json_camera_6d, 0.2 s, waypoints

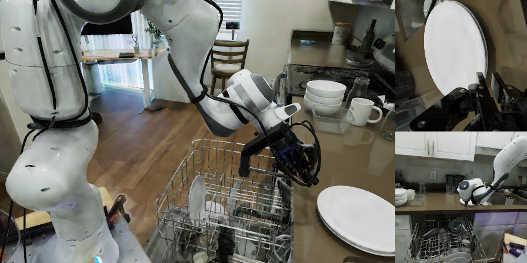R 301 131 670, 56 82 -11, -52 44 73, 15. Camera 493, 1 -88 -48
{"arm": {"position": [0.301, 0.131, 0.670], "rotation": [-0.651, 0.351, -0.673, -0.517, 0.445, 0.732], "gripper": 0.015}}

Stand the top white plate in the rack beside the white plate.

{"arm": {"position": [0.311, 0.148, 0.669], "rotation": [-0.651, 0.352, -0.672, -0.519, 0.439, 0.733], "gripper": 0.016}}
